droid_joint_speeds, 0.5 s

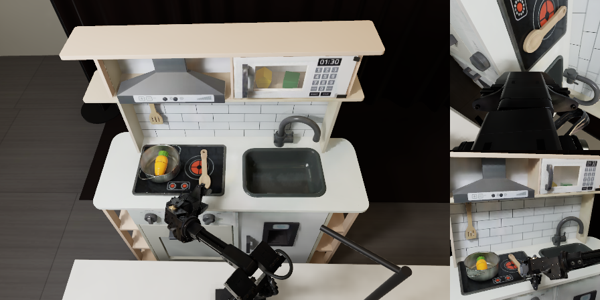R joints 46 -15 40 -53 65 6, 245 87 52, 64 -39 -67, 62 -25 74, 34. Camera -199 8 831, 62 2 -79, -1 -100 -4

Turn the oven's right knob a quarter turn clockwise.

[0.40, -0.01, 0.43, -0.43, 0.10, 0.16, 0.30]
